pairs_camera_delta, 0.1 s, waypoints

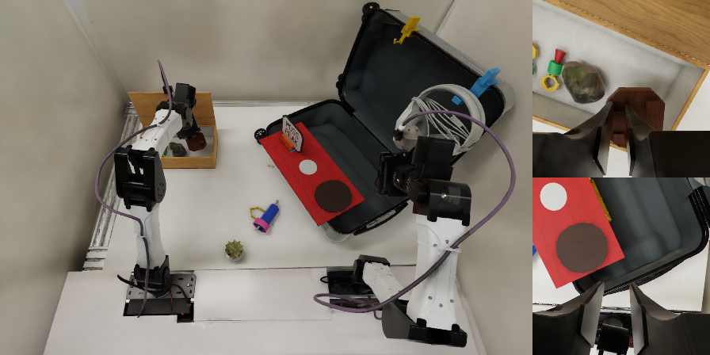R 303 10 750, -5 -24 97, 100 -4 4, 29. L -285 -156 1066, -24 -3 97, 92 -34 22, 13. Camera 950, 2 -52 -86

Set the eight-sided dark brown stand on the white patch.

R: position x=+0 y=-1 z=+0 rotation rx=+0.0 ry=-0.3 rz=-0.2 grip=+1 | L: position x=+0 y=+2 z=+6 rotation rx=-0.5 ry=-0.2 rz=-0.3 grip=-13
